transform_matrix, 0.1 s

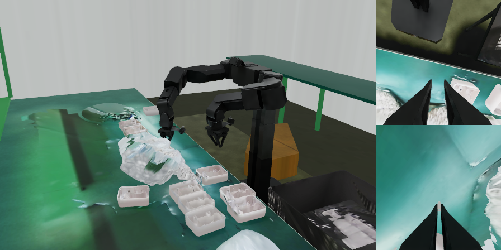R 495 -8 14, 1 0 -100, 65 76 1, 6. L 331 306 110, -17 -4 -99, -27 96 0, 25. Camera 998 1680 765, -33 -88 -34, -94 35 0
right matrix: -0.756 0.655 0.010 0.495 0.655 0.756 -0.001 -0.008 -0.009 0.006 -1.000 0.014; gripper: 0.006
left matrix: -0.948 -0.270 -0.166 0.331 -0.267 0.963 -0.045 0.306 0.172 0.002 -0.985 0.110; gripper: 0.025

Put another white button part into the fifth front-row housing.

right matrix: -0.756 0.654 -0.001 0.494 0.654 0.756 0.003 -0.009 0.002 0.002 -1.000 0.021; gripper: 0.000
left matrix: -0.948 -0.270 -0.167 0.331 -0.267 0.963 -0.045 0.306 0.172 0.002 -0.985 0.110; gripper: 0.026
